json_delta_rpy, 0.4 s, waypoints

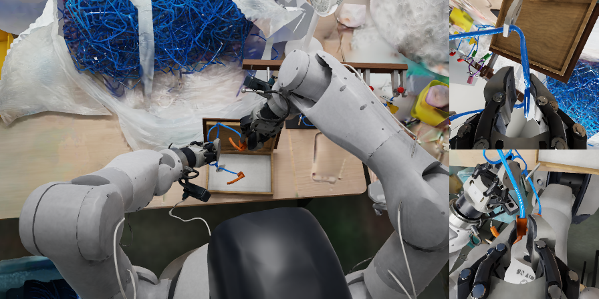R 369 9 308, -21 46 -87, -9 -89 -45, 12. L 392 84 198, 51 -59 -62, 39 81 -45, 17. Camera 45 54 1144, 34 0 -94, 2 -100 0

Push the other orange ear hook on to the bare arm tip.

{"right": {"position": {"x": 8.0, "y": 0.2, "z": -2.0}, "rotation": {"roll": 0.7, "pitch": 0.5, "yaw": 0.9}, "grip": 0.00}, "left": {"position": {"x": -0.2, "y": 0.1, "z": -0.2}, "rotation": {"roll": -0.2, "pitch": 0.0, "yaw": -0.1}, "grip": 0.00}}
